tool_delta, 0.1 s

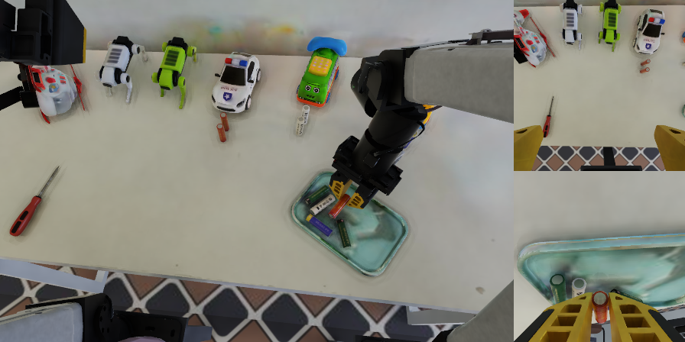R 136 509 204, -22 94 -27, 74 -2 -67, 12. L -252 232 264, 6 89 45, 100 -2 -8, 94. Camera 545, -3 89 45, 100 4 0

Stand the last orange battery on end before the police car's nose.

R480459457503525486488 L500500500500500500501
